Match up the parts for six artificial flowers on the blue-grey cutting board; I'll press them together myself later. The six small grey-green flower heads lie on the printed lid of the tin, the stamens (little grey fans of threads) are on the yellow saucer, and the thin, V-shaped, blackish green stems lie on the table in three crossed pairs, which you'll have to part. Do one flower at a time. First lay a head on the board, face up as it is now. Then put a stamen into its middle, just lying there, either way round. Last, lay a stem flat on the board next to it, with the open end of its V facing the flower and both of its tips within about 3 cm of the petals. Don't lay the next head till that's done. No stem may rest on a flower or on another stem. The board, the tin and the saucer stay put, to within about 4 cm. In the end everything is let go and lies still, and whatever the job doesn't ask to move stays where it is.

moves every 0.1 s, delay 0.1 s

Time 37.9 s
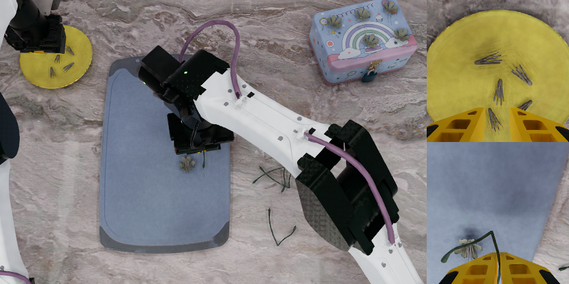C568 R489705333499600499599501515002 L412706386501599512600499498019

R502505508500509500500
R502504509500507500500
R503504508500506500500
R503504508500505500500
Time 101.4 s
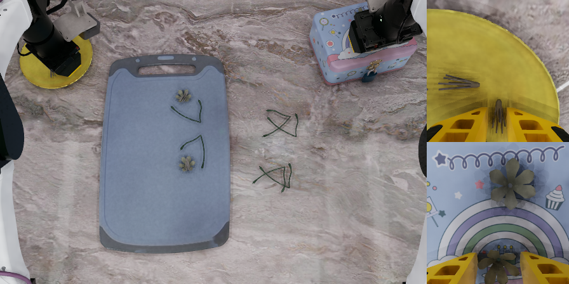C568 R568697382493597522596500527034 L418714382506600506573499431013

R500499500500500500492 L499502499499500500495
R500499500500500500495 L499502499499499500495
R501491499500500500506 L499502499499499500495
R501483498 L499502499499499500495
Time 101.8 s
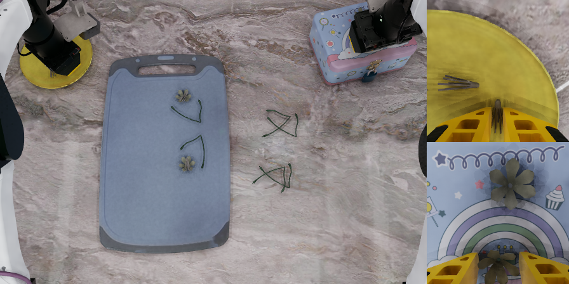C568 R568697382493597522596500527033 L418714382507600506573499431009

R503468495 L498492498500499500506
R505454493 L496483496
R505458491 L496472495
R505468489 L497463494
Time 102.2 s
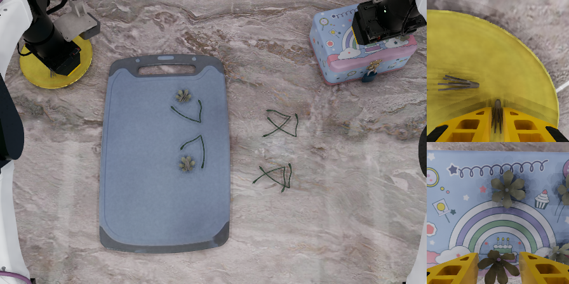C568 R568690383493597524596500527033 L418714382507600506573499431009

R504481486496500500500 L498456492
R504485487496500500500 L498452494
R504485490 L497450496503500500500
R504487493 L497450497504500500500
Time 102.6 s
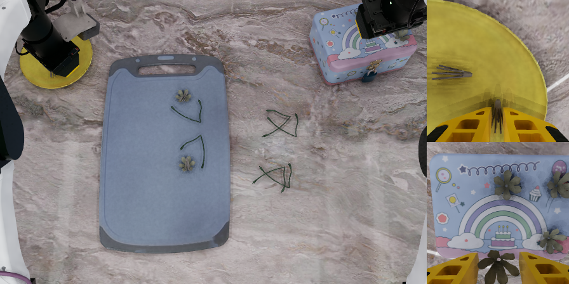C568 R568685382493597523596500527033 L419712380507600502573497431009

R504490494 L497450498505500500500
R504491495 L497452498505499500500
R504491496 L497451499506499500500
R504492496 L497449500506499500500
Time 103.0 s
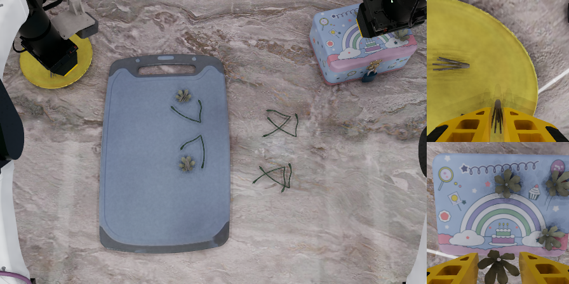C568 R568684381493597523596500527033 L419709379507600500572495431009

R504492497 L496448500507499500500
R503493497 L496451500507499500500
R502495498 L496455499506499500500
R502497498 L496456500507499500500
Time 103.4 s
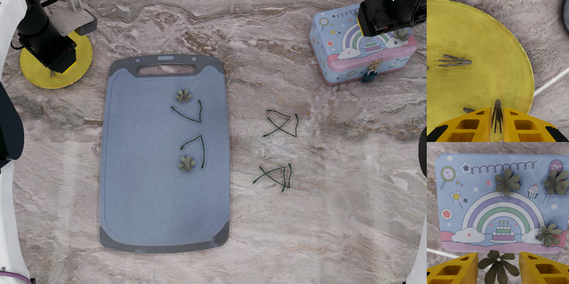C568 R568682381493597523596500527033 L419707379507600500572495431009

R502498499 L496456501507499500500
R502498500 L496457501507499500500
R502498501 L496457501507499500500
R502498501 L496459502507499500500
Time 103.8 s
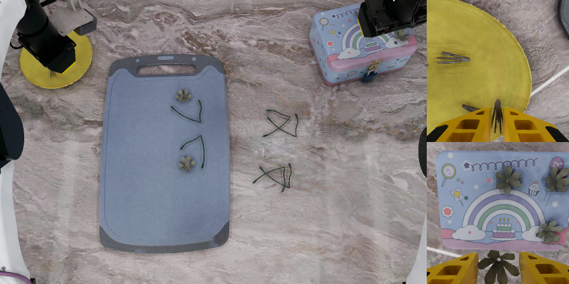C568 R568682380493597522596500527033 L419706378507600500573495431009

R501498501 L497465502507500500500
L499477501505500500500
L501491500
L501502500
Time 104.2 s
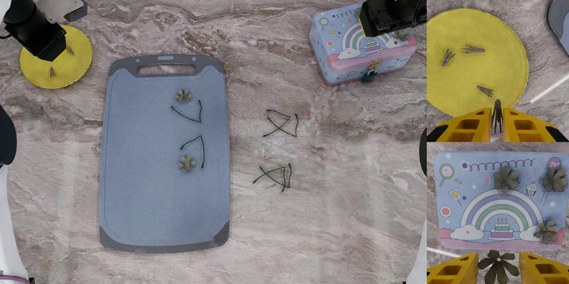C568 R568682380494597522596500527033 L417695379506600507573500432009

L501507499
L501507500
L501507500
L501507500
L501507500
L501507500
L501507500
L501506500
L501506500
R491500495500498500500 L501506500
R483499490500497500500 L501506500
R471499481500495500500 L501505501
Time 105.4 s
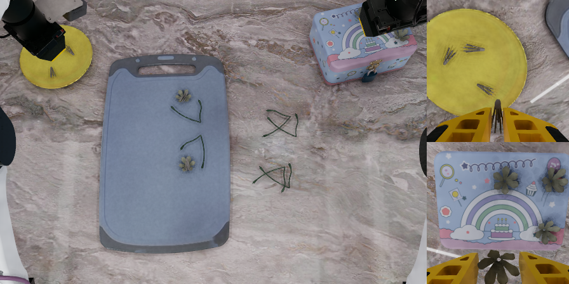C568 R568682380494597522596500528033 L417694379506600507573500432009

R462496476501493500500 L501504502
R459493480503492501500 L501503502
R459491483505493501500 L501502502
R461495483505495501500 L501500502
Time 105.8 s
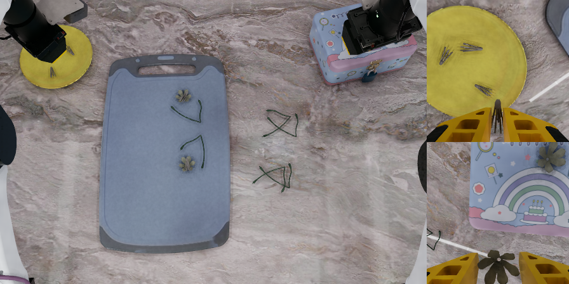C568 R559682371492598517594501535033 L417696378506600505573499432009

R460498480504495501500 L501499502
R469498488504497501500
R469499488505497501500
R469500486504497501500
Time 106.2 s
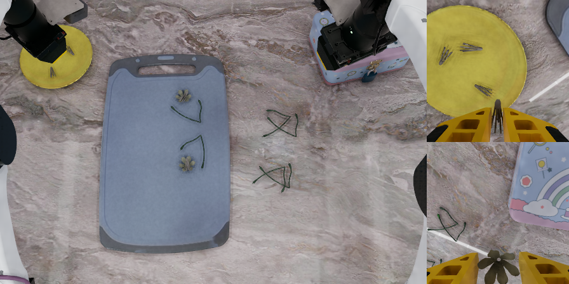C568 R548681365490598517590502543033 L417696378506600505573499432009

R464502479503497501500
R470500486504497501500
R470502486504497501500
R469504485504498501500
